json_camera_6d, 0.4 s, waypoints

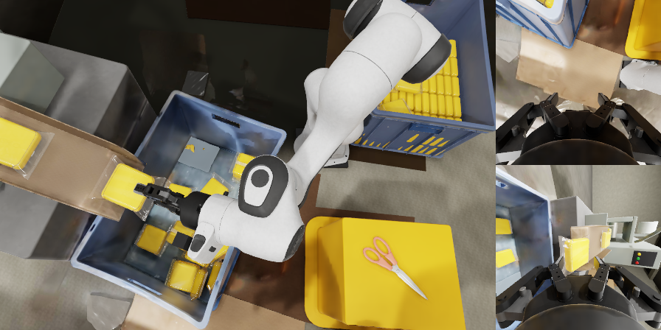R -210 65 648, -89 -21 41, -30 -43 -85, 65. L -74 552 698, 0 33 94, 100 1 -1, 85. Camera 1152, 0 -33 -94
{"right": {"position": [-0.210, 0.065, 0.648], "rotation": [-0.356, 0.878, -0.321, -0.297, -0.431, -0.852], "gripper": 0.065}, "left": {"position": [-0.074, 0.552, 0.698], "rotation": [0.012, -0.944, 0.328, 1.000, 0.010, -0.008], "gripper": 0.085}}

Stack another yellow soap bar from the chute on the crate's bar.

{"right": {"position": [-0.218, 0.075, 0.683], "rotation": [-0.359, 0.877, -0.320, 0.099, -0.305, -0.947], "gripper": 0.065}, "left": {"position": [-0.074, 0.552, 0.698], "rotation": [0.012, -0.944, 0.328, 1.000, 0.010, -0.008], "gripper": 0.085}}
